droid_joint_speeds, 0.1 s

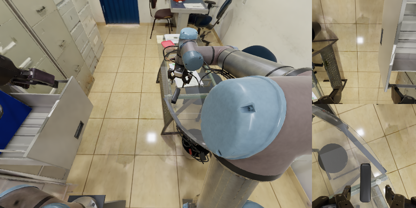R joints 92 -65 87 -112 -89 25, 640 -151 157, 1 1 -100, 38 93 1, 64. L joints 71 -127 112 -101 -82 -16, 370 358 430, 47 -1 -88, 1 100 -1, 87. Camera 75 -4 732, 58 -1 -81, -1 -100 1

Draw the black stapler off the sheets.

[0.00, 0.00, -0.01, 0.01, 0.00, 0.00, 0.27, 0.00, 0.00, 0.00, 0.00, 0.00, 0.00, 0.00]
